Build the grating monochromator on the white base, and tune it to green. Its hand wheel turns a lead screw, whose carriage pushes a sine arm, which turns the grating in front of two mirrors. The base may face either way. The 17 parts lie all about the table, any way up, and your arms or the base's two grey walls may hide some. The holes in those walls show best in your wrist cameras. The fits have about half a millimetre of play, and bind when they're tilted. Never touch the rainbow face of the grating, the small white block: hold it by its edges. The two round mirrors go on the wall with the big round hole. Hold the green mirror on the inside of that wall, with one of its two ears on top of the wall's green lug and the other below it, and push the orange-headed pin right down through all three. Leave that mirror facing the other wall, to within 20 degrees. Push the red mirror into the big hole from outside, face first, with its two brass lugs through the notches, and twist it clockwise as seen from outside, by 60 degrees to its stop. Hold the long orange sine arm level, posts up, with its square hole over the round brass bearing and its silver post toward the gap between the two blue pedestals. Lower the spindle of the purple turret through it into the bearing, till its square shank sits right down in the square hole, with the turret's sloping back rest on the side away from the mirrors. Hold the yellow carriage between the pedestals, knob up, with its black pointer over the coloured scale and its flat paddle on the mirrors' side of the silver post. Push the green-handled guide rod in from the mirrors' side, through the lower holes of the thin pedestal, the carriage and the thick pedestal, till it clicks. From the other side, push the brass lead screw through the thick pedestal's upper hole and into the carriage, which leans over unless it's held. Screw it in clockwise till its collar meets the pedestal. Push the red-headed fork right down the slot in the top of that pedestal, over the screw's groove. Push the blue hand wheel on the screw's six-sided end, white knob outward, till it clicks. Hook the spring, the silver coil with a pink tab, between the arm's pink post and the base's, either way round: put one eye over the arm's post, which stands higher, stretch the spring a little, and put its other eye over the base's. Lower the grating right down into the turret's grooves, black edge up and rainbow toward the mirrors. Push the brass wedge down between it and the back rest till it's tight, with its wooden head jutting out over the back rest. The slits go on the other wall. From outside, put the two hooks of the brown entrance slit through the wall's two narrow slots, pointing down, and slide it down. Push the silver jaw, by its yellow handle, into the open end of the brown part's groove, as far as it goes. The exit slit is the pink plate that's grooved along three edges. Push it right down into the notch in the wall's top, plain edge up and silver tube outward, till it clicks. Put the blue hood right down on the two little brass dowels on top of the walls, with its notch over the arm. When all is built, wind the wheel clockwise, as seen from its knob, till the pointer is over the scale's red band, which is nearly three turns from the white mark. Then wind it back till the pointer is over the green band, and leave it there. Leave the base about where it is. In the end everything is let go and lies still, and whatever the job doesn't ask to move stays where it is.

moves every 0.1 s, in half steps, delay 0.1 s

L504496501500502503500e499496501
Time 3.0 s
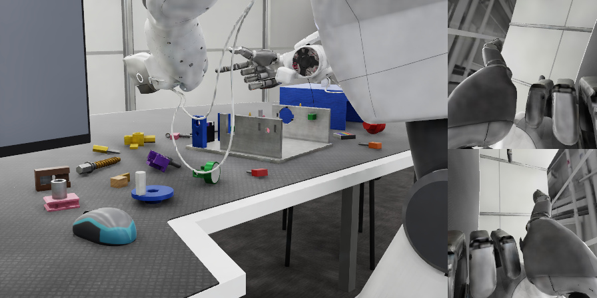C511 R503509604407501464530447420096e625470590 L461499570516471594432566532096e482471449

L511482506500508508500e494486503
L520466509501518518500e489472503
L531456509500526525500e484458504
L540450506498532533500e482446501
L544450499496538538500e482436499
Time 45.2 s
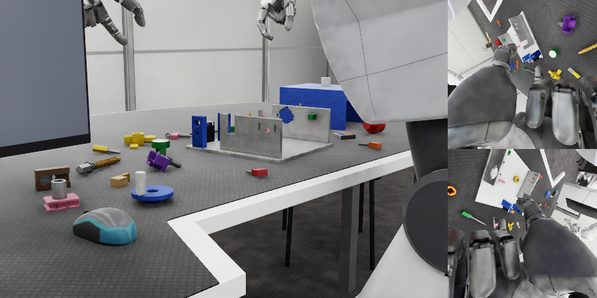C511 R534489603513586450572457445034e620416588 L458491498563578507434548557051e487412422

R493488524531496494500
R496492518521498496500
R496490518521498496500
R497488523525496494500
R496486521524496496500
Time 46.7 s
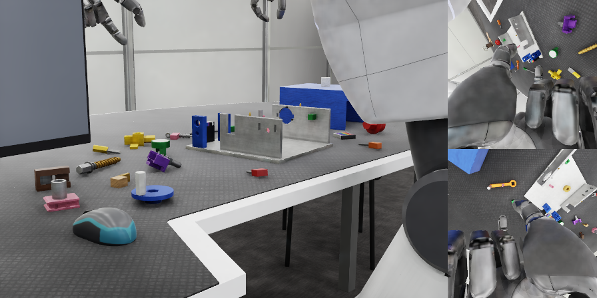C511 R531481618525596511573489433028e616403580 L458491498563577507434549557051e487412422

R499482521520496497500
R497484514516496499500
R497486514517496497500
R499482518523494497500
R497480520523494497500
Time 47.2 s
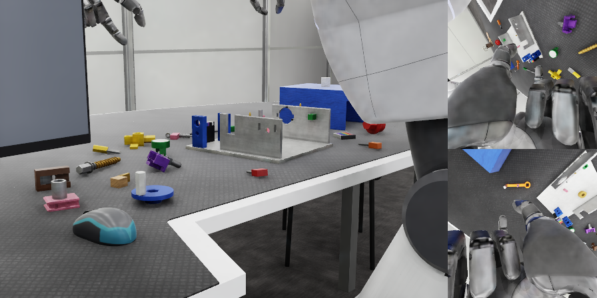C511 R530477623526592528576498435028e616403580 L458491498563577507434549557051e487412422

R499486513514496497500e506506506
R497488511517494497500e508508506
R499486518523492497500
R497482517523492497500
R500486517525488494500
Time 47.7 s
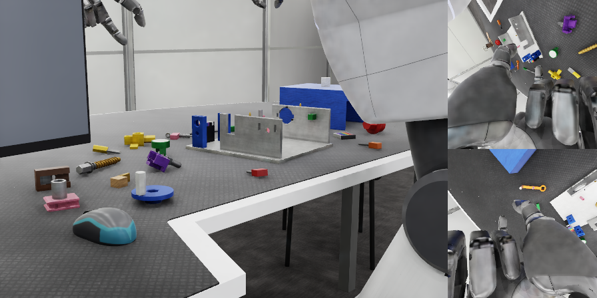C511 R530474627526584547580508440028e617402579 L458491498563577507434549557051e487412422

R499490518530482493500
R501502513530478493500e511506506
R504514507527476490500e514512511
R506524500516482493500
R507526493506486494500
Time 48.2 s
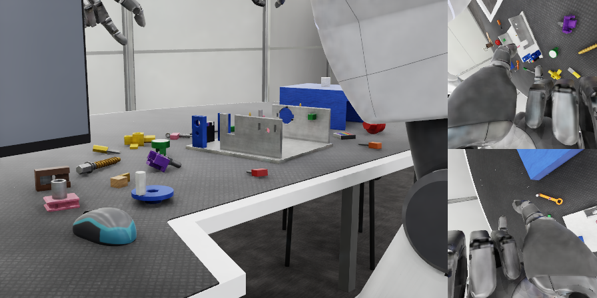C511 R531475630521568570590515459028e619402579 L458491498563577507434549557051e487412422

R507526493506486494500
R507526493506486494500
R507524493504488496500e513516513
R507522490501490496500e517518514
R510524487497490494500
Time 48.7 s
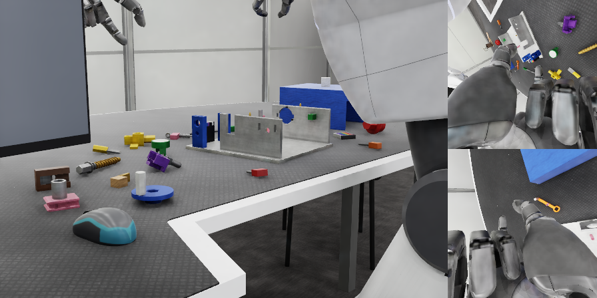C511 R534482628515564576595512471028e621404581 L458491498563577507434549557051e487412422

R511524486497490494500
R510522487499490496500
R510522487500490494500
R511522486500490494500
R509518489499490496500e518516510
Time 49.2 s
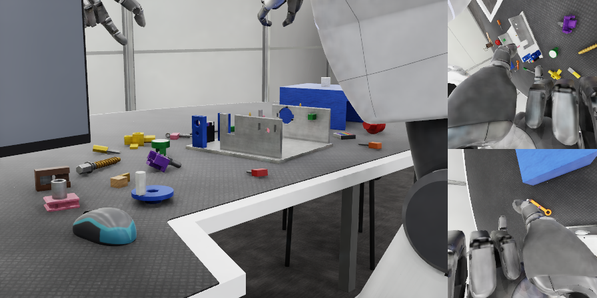C511 R537489624511564576598507480028e624406582 L458491498563577507434549557051e487412422

R509512486497492497500e525518511
R514512480494492497500
R516512479493490496500
R514512480494490494500
R514510480496490496500
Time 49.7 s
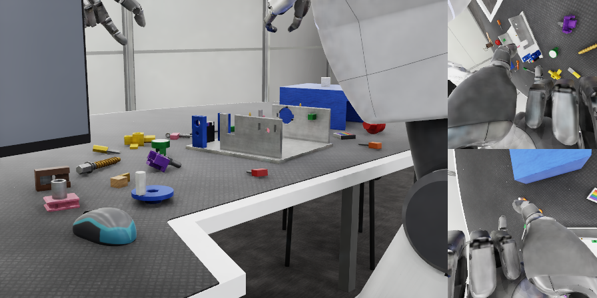C511 R540492619507566574599503488028e629408583 L458491498563577507434549557051e487412422

R516510479494490497500e528516506
R511508486496494496500e527522510
R511508486496496496500
R514508480494492497500
R514508477493492499500
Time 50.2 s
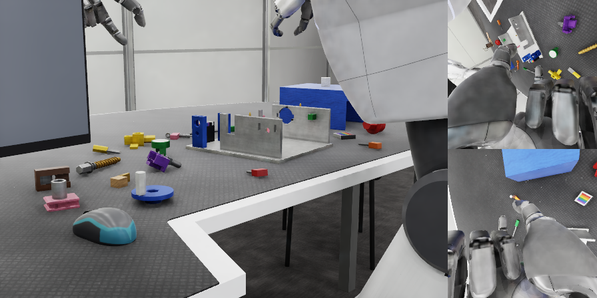C511 R544494615504569572600499496028e635411584 L458491498563577507434549557051e487412422

R514508477493492496500
R516508479493492496500e531522506
R516506479494494497500e535530507
R517508477493494496500
R510506484494494497500
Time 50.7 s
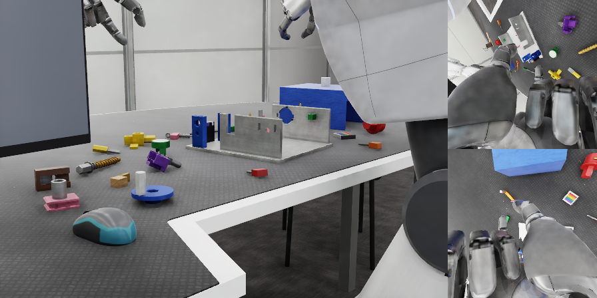C511 R549496608501574568600495503028e641414584 L458491498563577507434549557051e487412422

R510506487496496499500
R513508482496496499500
R514510477493494499500e527526502
R514510477492494497500e528530503
R516510479492494497500
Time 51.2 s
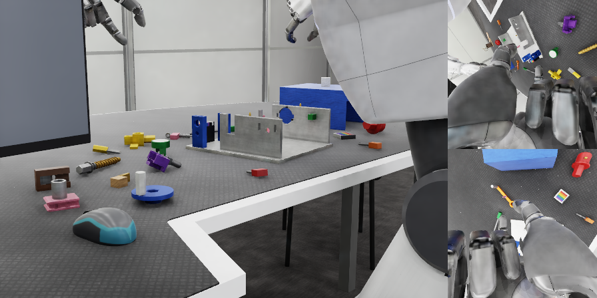C511 R552498603500577564599494508028e646417584 L458491498563577507434549557051e487412422

R516510479494494497500
R514510480494494497500
R513508482493496499500
R513510482493496499500e523526500
R514512480494496497500e523530500
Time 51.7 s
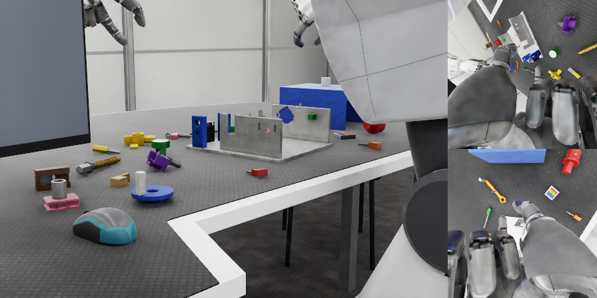C511 R556500598498581559599492513028e651421584 L458491498563577507434549557051e487412422

R516514479493496499500
R513512479493494499500
R513512479493494499500
R513512479494496497500
R514512480494496497500
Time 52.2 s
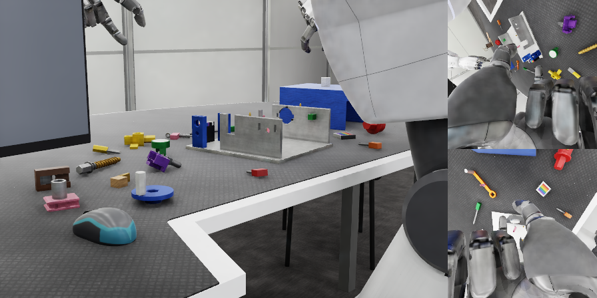C511 R560503592497585553598491518028e656427583 L458491498563577507434549557051e487412422

R513510482494496500500e523534497
R511512480494496500500e523538497
R514516480493498499500
R514514480493496499500
R514514480493496499500
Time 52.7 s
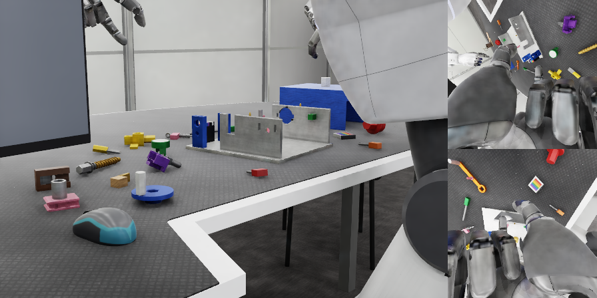C511 R564507587497587549597491522028e660433582 L458491498563577507434549557051e487412422

R513514479493496499500
R511514480494496497500
R513514482496496499500
R513514482494496500500e520536492
R511514480494498500500e517536492
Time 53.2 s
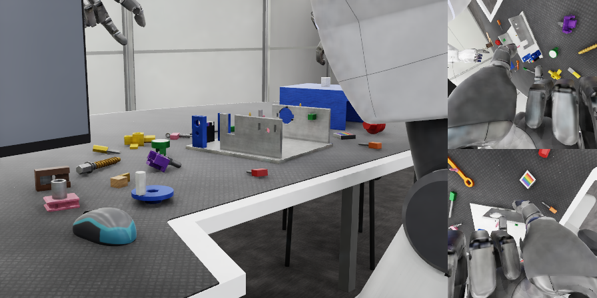C511 R568510582496590544596491526028e664438581 L458491498563577507434549557051e487412422

R513516482493498499500
R513516482493496499500
R513516482493496499500
R511516480494496500500
R511516480496496499500
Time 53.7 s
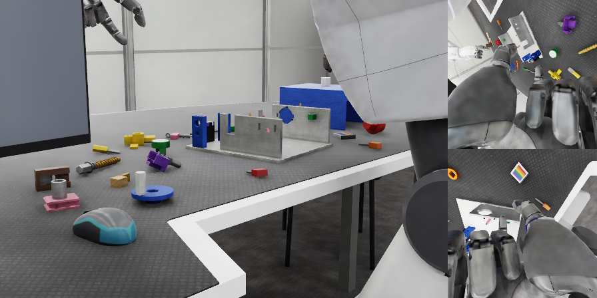C511 R571514577496593538595492530028e667443579 L458491498563577507434549557051e487412422

R511512483496498499500
R511514483494498500500
R509516483494496497500
R506508492
R501502499
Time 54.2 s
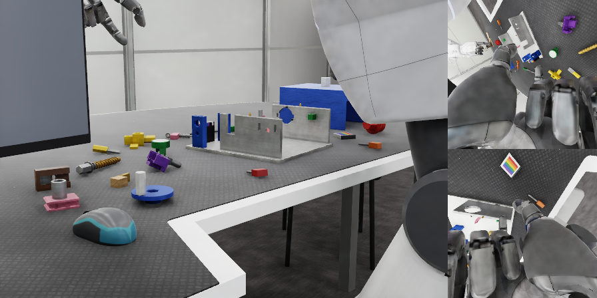C511 R574518572497594533594491533028e667443579 L458491498563577507434549557051e487412422

hold
hold
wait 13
R501504499e500500500
R501512496500498500500e493484504
R504524493501494501500e479462513
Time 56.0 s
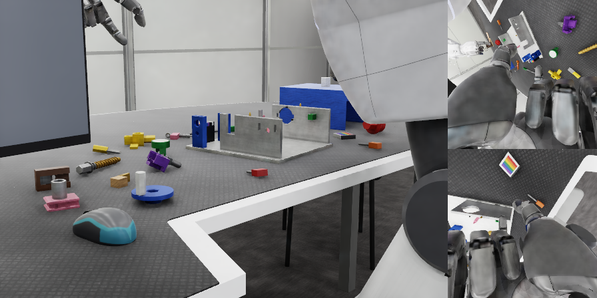C511 R574519572497594533594491533028e666441579 L458491498563577507434549557051e487412422

R509536486501490501500e465442518
R511544480500488500500e446432522
R517550472496488499500e428428527
R523550463492488500500e411430524
R528548458487490499500e395438522
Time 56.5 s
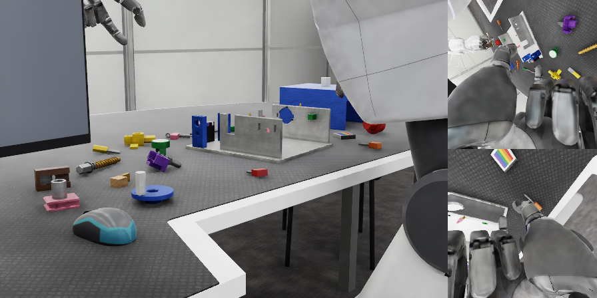C511 R577529566493595531591493542028e652426584 L458491498563577507434549557051e487412422

R533546453484492499500e383450518
R534540452483494497500e376464514
R536534453482498496500e376478505
R534528458483502494500e381492500
R530522465486502494500e393502494
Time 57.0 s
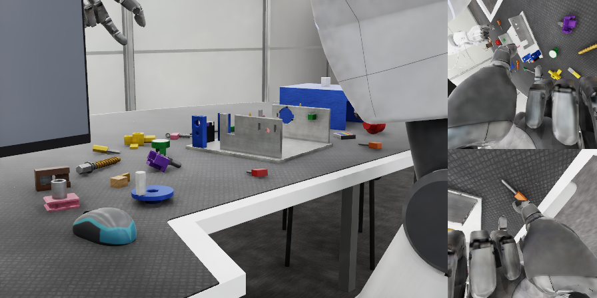C511 R585539554493599515589499546028e623416588 L458491498563577507434549557051e487412422

R524518473487502496500e412508491
R517512480490504496500e435510491
R511506489494502497500e462506493
R504502496e486502497
hold
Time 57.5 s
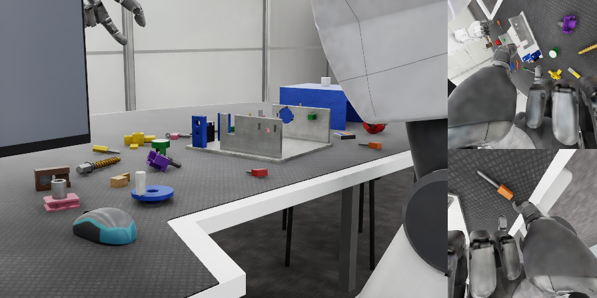C511 R590542549496600506590501544028e604417586 L458491498563577507434549557051e487412422

hold
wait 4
R500504500
R500506500
R500508500e544510516
R500508500e555512519
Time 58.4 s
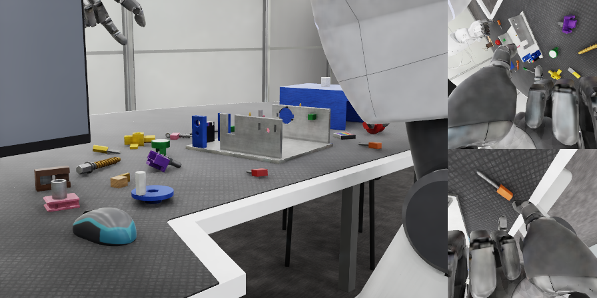C511 R590543549497600506590500544028e605418586 L458491498563577507434549557051e487412422

R500506500
R500506500
R500508500e528512509
R500506500e534512509
hold
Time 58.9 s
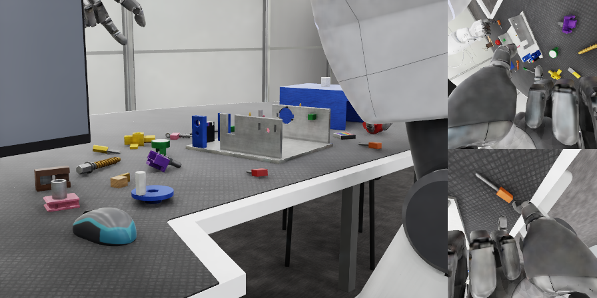C511 R590545549496600506590500544028e613421589 L458491498563577507434549557051e487412422

hold
hold
hold
R501508501
R500516503
R500516503
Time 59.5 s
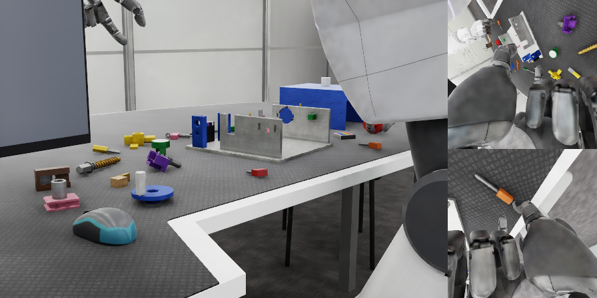C511 R590546549496600506590500544028e615423590 L458491498563577507434549557051e487412422

R501512501
R500510500e514514506
R499512501e517514506
R500512503
R501510501
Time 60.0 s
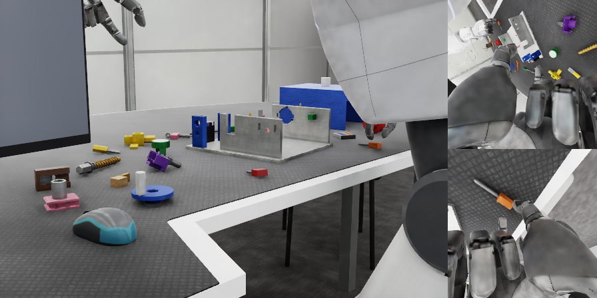C511 R590549550496600506590500544028e616426592 L458491498563577507434549557051e487412422

R500508500
R500508500
R500504500
R499504501
R499506501
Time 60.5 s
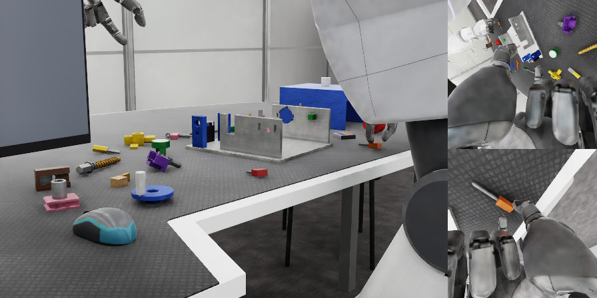C511 R590551550496600506590500544028e616428592 L458491498563577507434549557051e487412422

R500506500
R499506501
R499506501
R500506500
R500508500
